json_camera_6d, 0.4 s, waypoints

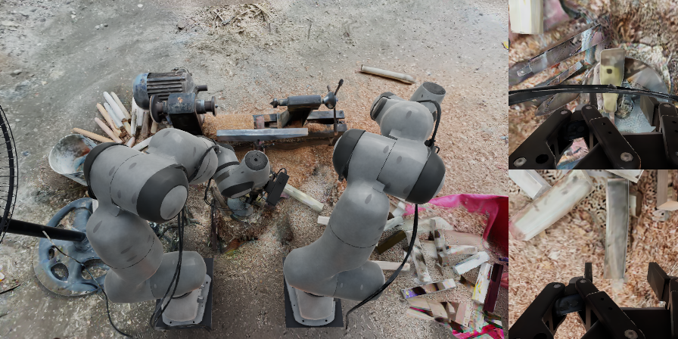R 545 -68 1174, 0 53 85, -100 -7 4, 59. L 8 101 1186, 1 38 93, -45 83 -34, 48. Camera 1245, -1 -38 -92
{"right": {"position": [0.545, -0.068, 1.174], "rotation": [-0.085, 0.847, -0.525, -0.996, -0.072, 0.045], "gripper": 0.059}, "left": {"position": [0.008, 0.101, 1.186], "rotation": [0.894, 0.413, -0.176, -0.449, 0.828, -0.336], "gripper": 0.048}}

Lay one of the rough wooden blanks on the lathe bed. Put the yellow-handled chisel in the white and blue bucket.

{"right": {"position": [0.540, -0.042, 1.244], "rotation": [-0.062, 0.837, -0.544, -0.998, -0.054, 0.031], "gripper": 0.060}, "left": {"position": [0.009, 0.128, 1.249], "rotation": [0.906, 0.389, -0.166, -0.422, 0.841, -0.339], "gripper": 0.048}}
